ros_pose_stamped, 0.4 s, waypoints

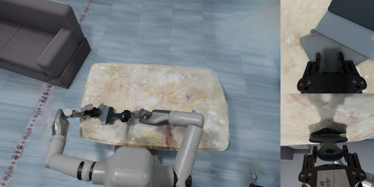R 366 127 108, 9 65 -75, -99 11 -2, 55. L 410 358 18, 33 -70 -63, -91 -42 -1, 39. Camera 77 -10 1228, 41 1 -91, 8 -100 2
right_pose: {position: {x: 0.3659, y: 0.1265, z: 0.1084}, orientation: {x: -0.628, y: 0.694, z: 0.228, w: 0.270}}
right_gripper: {position: 0.0546}
left_pose: {position: {x: 0.4101, y: 0.3581, z: 0.0176}, orientation: {x: 0.761, y: -0.487, z: 0.364, w: 0.227}}
left_gripper: {position: 0.0386}

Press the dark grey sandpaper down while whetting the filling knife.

right_pose: {position: {x: 0.3195, y: 0.1312, z: 0.1094}, orientation: {x: -0.629, y: 0.692, z: 0.232, w: 0.267}}
right_gripper: {position: 0.0504}
left_pose: {position: {x: 0.4065, y: 0.3583, z: 0.0129}, orientation: {x: 0.764, y: -0.487, z: 0.357, w: 0.228}}
left_gripper: {position: 0.0379}
